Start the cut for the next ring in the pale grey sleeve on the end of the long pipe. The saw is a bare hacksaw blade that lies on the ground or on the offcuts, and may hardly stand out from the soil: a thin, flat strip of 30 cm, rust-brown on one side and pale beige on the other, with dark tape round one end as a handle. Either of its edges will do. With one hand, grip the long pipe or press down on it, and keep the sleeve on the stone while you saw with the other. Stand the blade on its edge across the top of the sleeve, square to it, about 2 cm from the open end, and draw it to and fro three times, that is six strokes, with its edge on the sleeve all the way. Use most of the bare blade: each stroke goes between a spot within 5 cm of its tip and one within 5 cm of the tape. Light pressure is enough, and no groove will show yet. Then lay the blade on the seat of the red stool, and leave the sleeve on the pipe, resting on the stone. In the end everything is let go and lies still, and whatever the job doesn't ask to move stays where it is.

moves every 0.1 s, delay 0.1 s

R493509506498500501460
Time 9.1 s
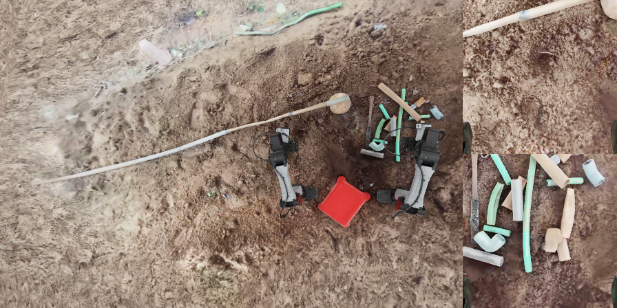C567 R579901312503590544600501493098 L426898321505588547600499492098

R486517512496499502460
R475531522493499503460
R468539528492501503477
R463546530491503502488
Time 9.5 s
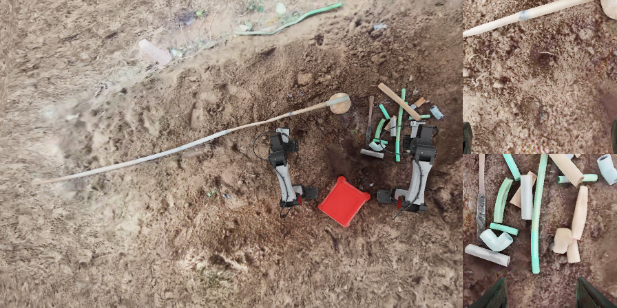C567 R571909318498593537600504497038 L426898321504588547600499492098

R461549529492505501500
R460550528493506500500
R459550526493507499500
R459551525495508498500
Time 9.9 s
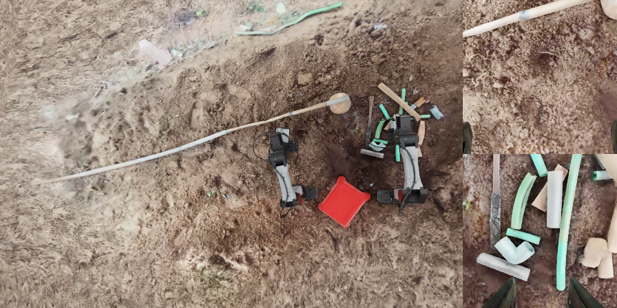C567 R557926328496596528600505497037 L426898321504588547600499492098

R459552524497509498500
R459552521498509497500
R459552520499509497500
R466550518500509497500
